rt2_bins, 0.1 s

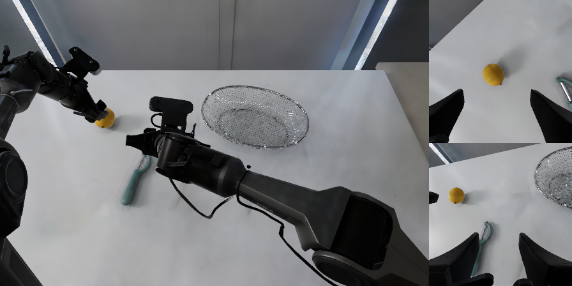R 361 143 173, 65 22 -73, 5 -97 -26, 55. L 482 351 165, 48 -7 -87, -57 -78 -25, 91. Camera -22 32 714, 57 1 -82, 1 -100 0

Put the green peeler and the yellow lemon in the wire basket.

0 125 135 121 128 128 128 118 130 129 125 128 128 128 25
